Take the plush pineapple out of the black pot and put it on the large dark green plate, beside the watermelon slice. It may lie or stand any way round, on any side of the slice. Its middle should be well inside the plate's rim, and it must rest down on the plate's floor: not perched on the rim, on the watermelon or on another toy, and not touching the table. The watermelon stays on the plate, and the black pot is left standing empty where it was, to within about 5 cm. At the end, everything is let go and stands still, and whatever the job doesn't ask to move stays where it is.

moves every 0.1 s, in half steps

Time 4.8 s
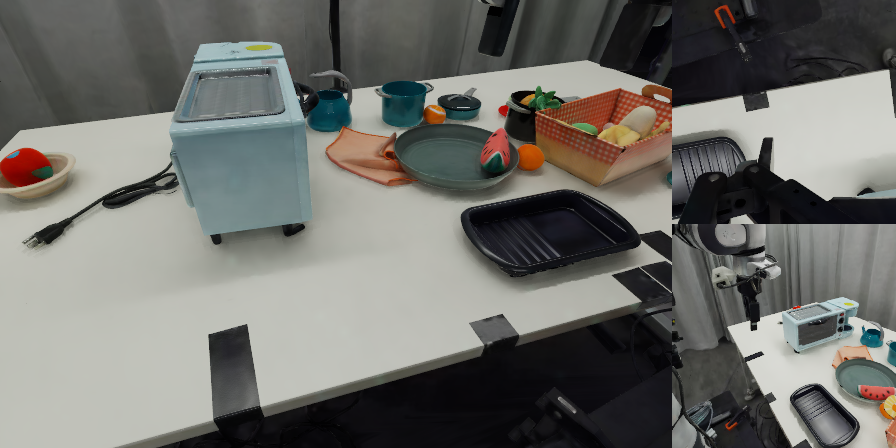C540 R533519310487598485402485488088e613432225

R510504518502504498476
R520508535502506498476
R536514566503510495479
R550518594505512495490
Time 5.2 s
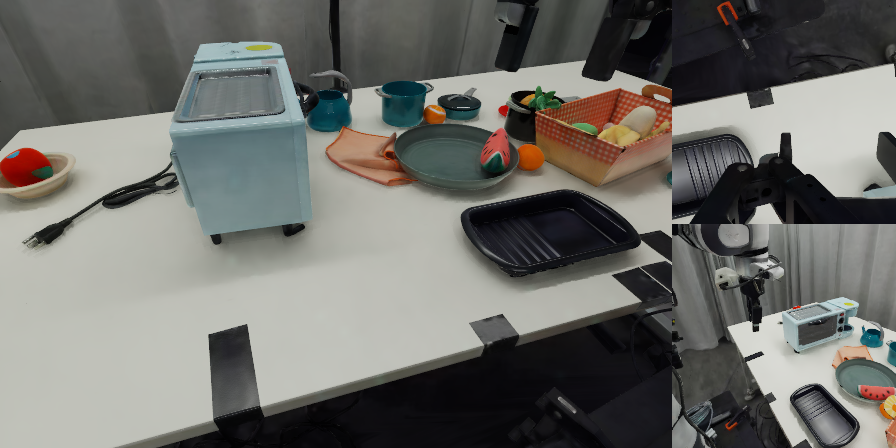C540 R535520314487598486401486491064e612431227

R562522618505512495500
R569524635505512495500
R571522644503510493500
R572524648503510493500
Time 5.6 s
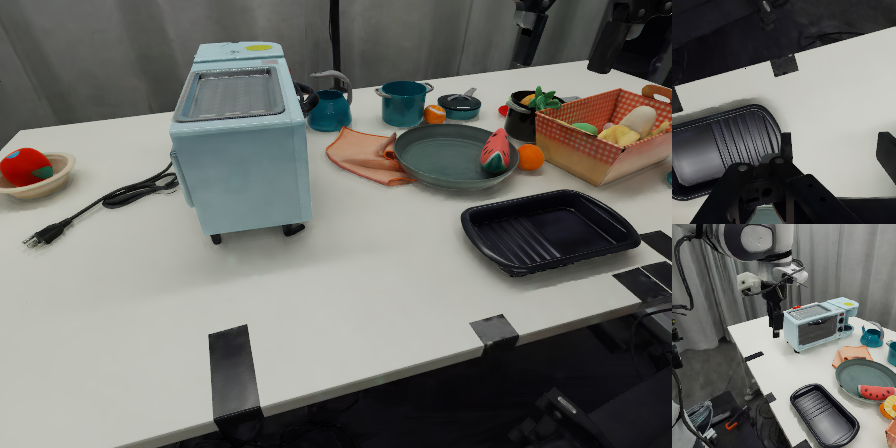C540 R546524330488599489401488498064e607428234

R571524651503508493500
R571524651503508493500
R571524651503508493500
R571524653503508493500
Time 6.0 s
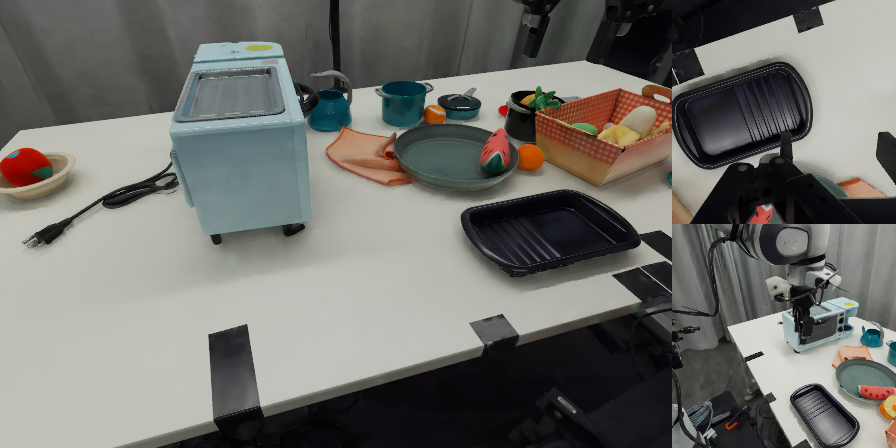C540 R556528350490599491401490504064e602425248

R571526653505508493500
R573528654505508493500
R573528652505508493500
R575528652503508493500
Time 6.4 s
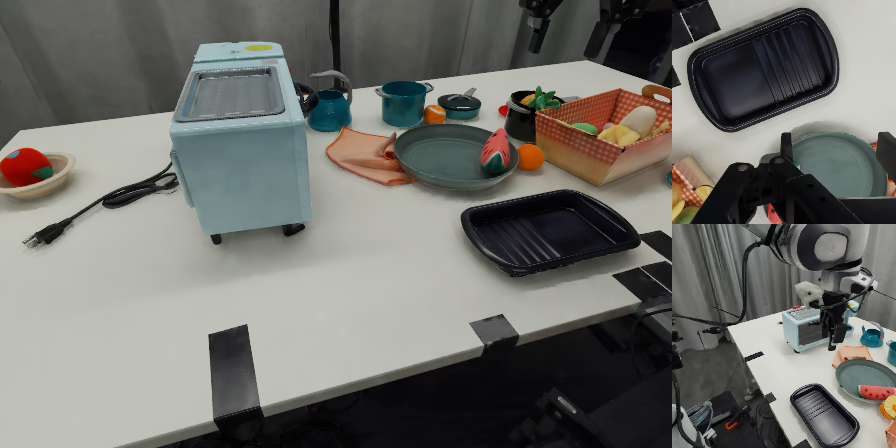C540 R567532369491599494401492510064e598426263

R575530654503508493500
R576530656504508491500
R576534656504508491500
R576534656504508491500
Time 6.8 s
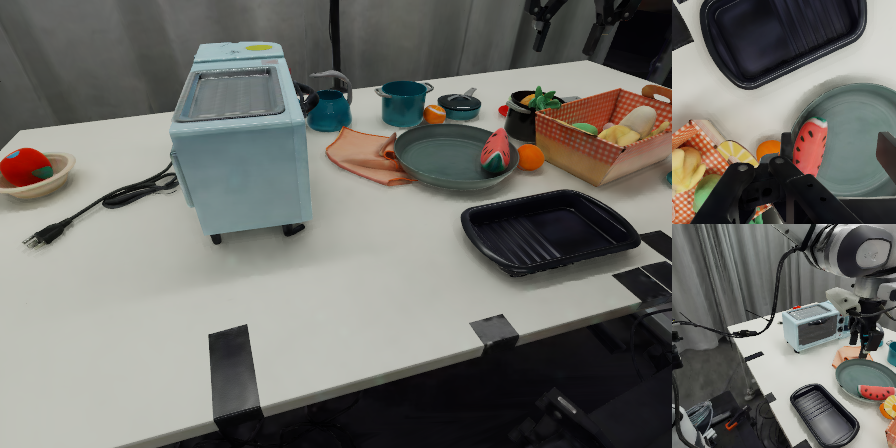C540 R577537388494600496401494516064e596429279

R576536656505508493500
R578538655505508493500
R578542655505508493500
R578544655505508493500
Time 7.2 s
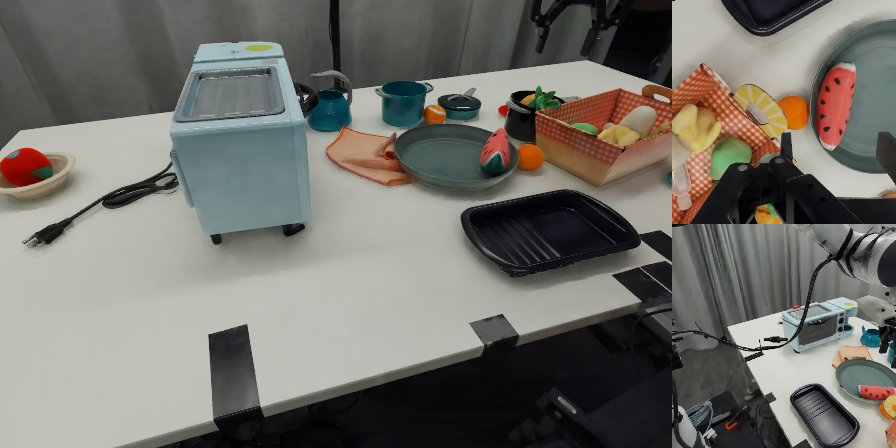C540 R588542407496600498403497522064e595436296

R572544646505508493500
R566544637503508493500
R556542621503506493500
R547538605501504496500
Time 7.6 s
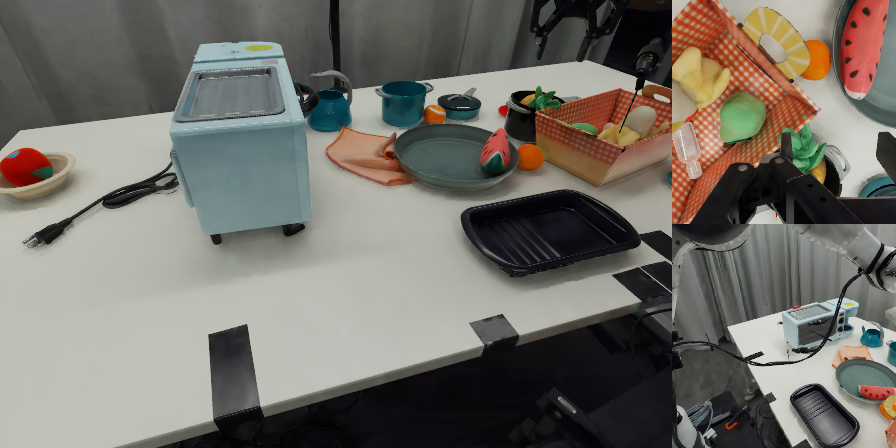C540 R597550425499600501404499527064e596446310

R536530582
R528520564
R519508541
R511498524
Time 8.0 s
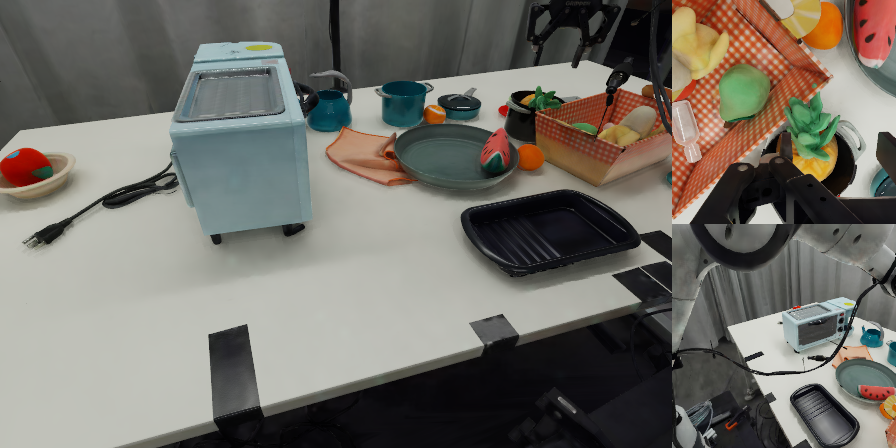C540 R601555433501600501404500528064e596454317

R505492513
R504488507
R503488505
R503490504
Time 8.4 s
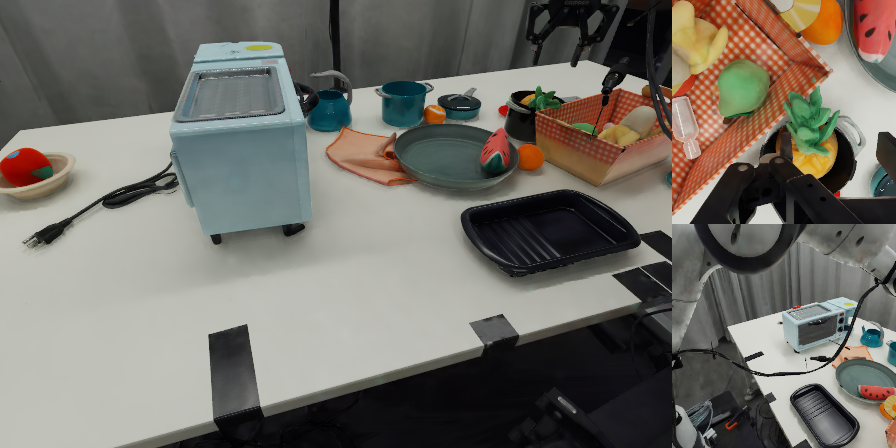C540 R601554434501600501404500528064e596455318

R505492503
R504494501
R504494501
R504492501
R504492501
R504492501
R504492501
R504492501
R505492503
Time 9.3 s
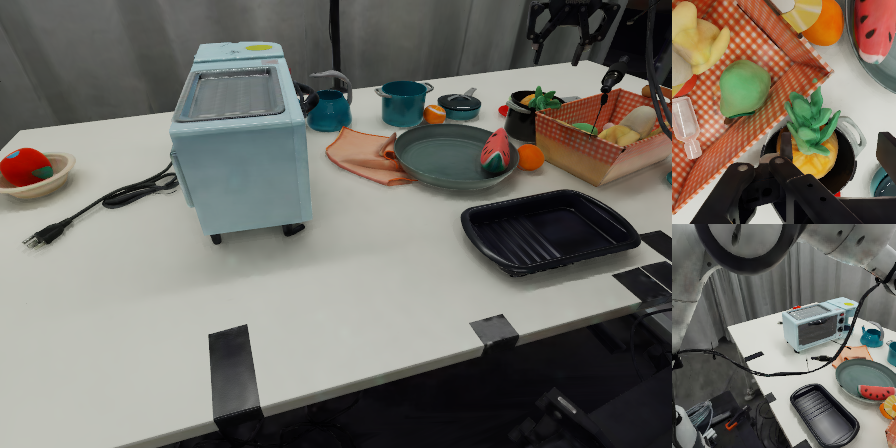C540 R602554434501600500404501527064e596455318

R503496504
hold
hold
R496502501
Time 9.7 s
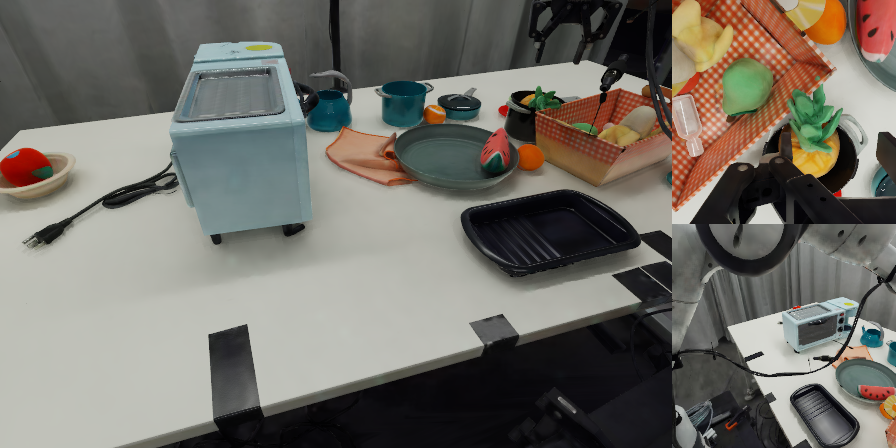C540 R602553434501600500404501527064e597455318

R496500501
hold
hold
hold
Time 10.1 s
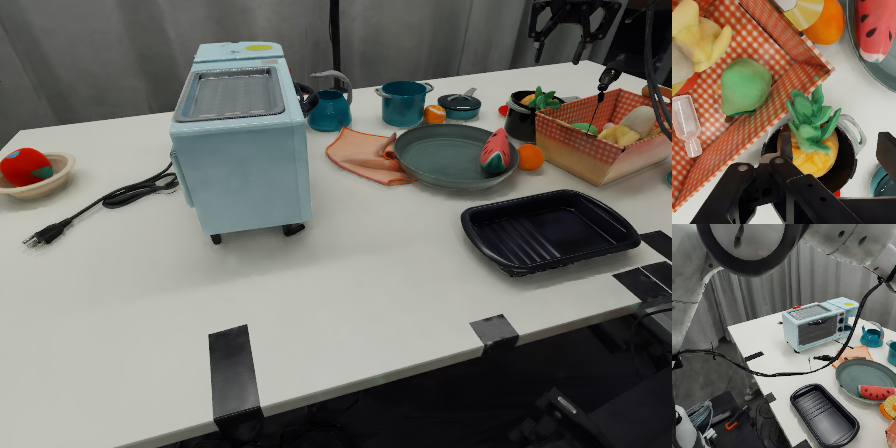C540 R602553434500600500404500527064e597456319

R502520510500492500486
R506540517500482500486
R510566527500478500489
R511586532500476500500
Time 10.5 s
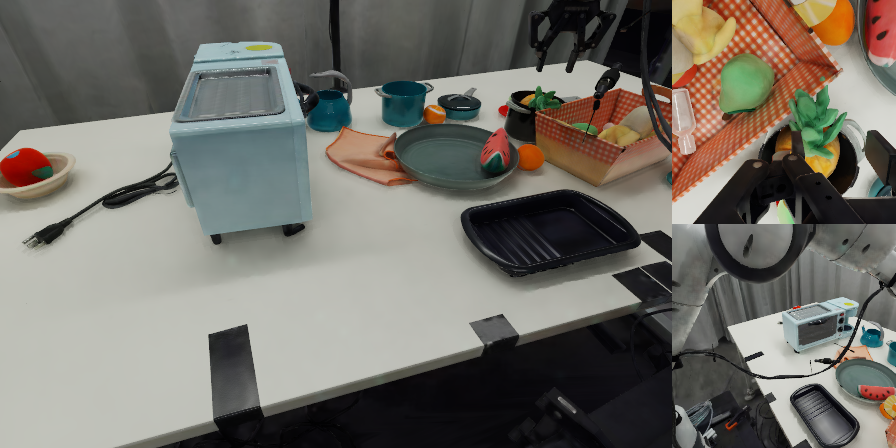C540 R603558435501600498402501519050e597459321

R507580535502480502500
R503576532504478501500
R500568529507474503500
R497558523507480503500
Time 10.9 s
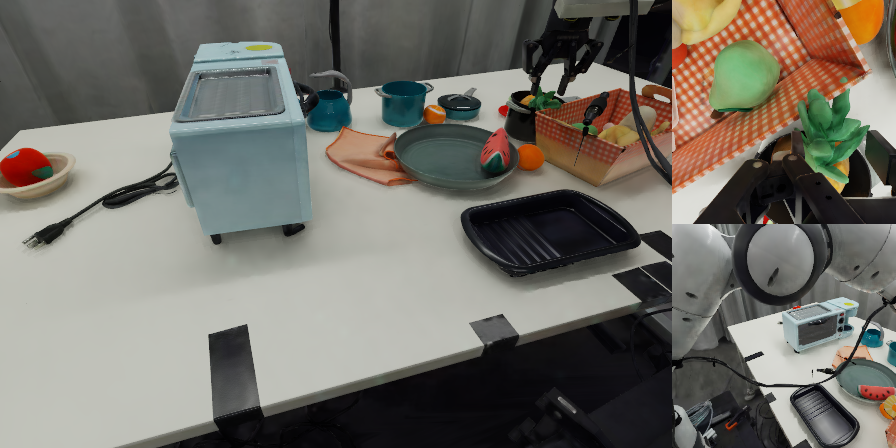C540 R604570437500600497400501508050e598465325

R496550519508488500500
R495538517508494500500
R495530517508498500500
R495518515506498501492
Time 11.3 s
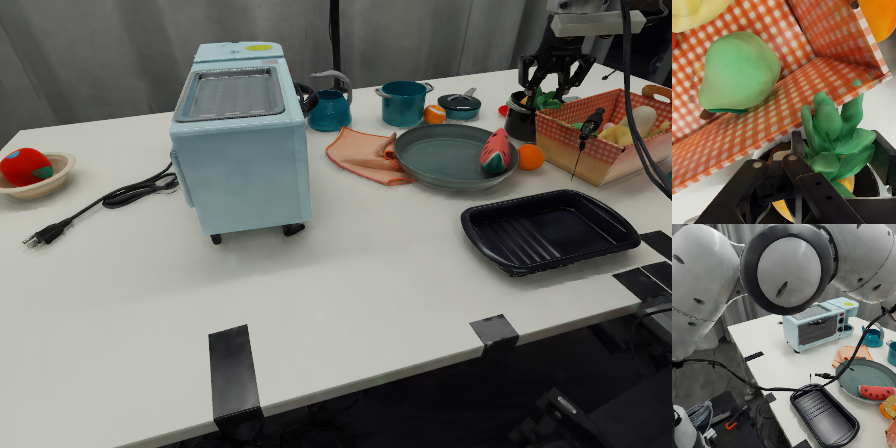C540 R604576437500600497400500505049e598468327

R497510513506498501492
R497504513506498501460
R497502513506500501460
R495502513506500501461
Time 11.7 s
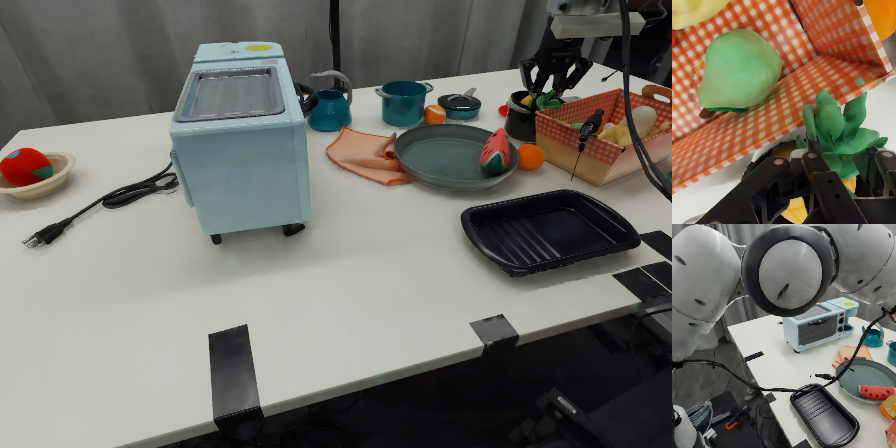C540 R604577438500600497400500504024e598469327

R494504511506500501472
R496506509506500501481
R496504509506500501488
R496504509506500501490
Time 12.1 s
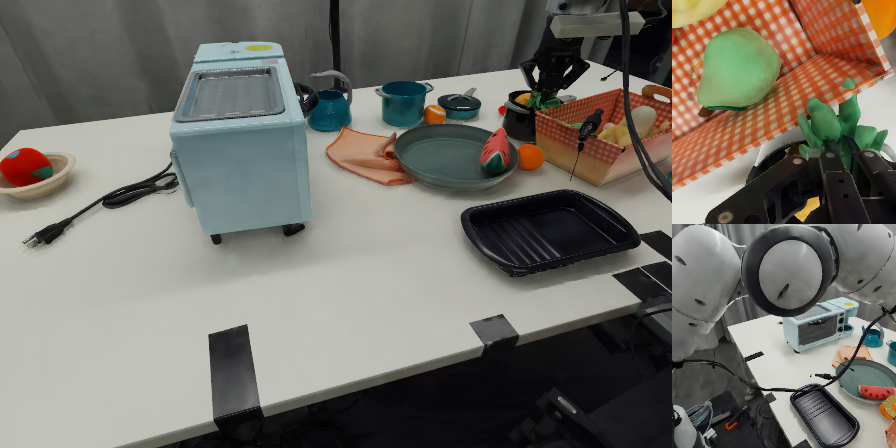C540 R604577438500600497400500504009e598469327

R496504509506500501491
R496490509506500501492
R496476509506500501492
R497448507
